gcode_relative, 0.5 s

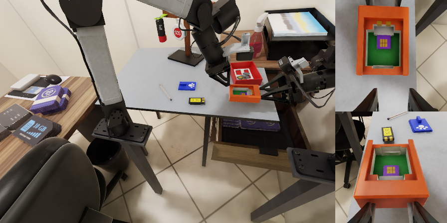R 222 -156 57, -3 91 -40, 100 3 -1, 40. L 209 -26 110, -3 -48 -87, -100 -4 5, 30. Camera -241 4 438, 62 29 -73, 28 -95 -14

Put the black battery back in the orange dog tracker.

T1 G91 G1 X0.6 Y-0.6 Z0.2 A0.0 B0.0 C0.0 S0.0
T2 G91 G1 X-5.0 Y68.5 Z-3.9 A-2.2 B0.1 C-0.3 S46.3
